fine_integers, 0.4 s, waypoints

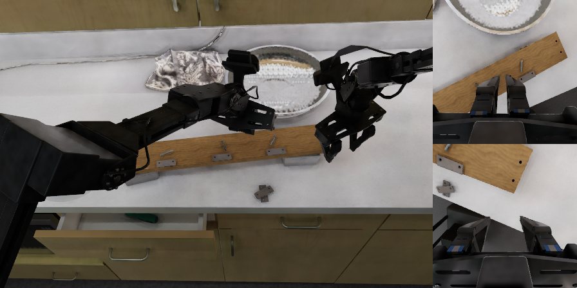R 398 -316 108, 0 1 -100, 35 -94 -1, 62. L 492 -124 117, 36 -33 -87, -50 -86 11, 11. Camera -6 -18 715, 61 -3 -79, -13 -99 -6
39784,-31573,10801,-30859,-5537,31,6202,49193,-12399,11688,27443,-6981,6553,1134

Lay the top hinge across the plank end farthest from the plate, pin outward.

38466,-20255,10467,-30822,-5741,46,6314,49246,415,11290,28851,-4005,5749,1172
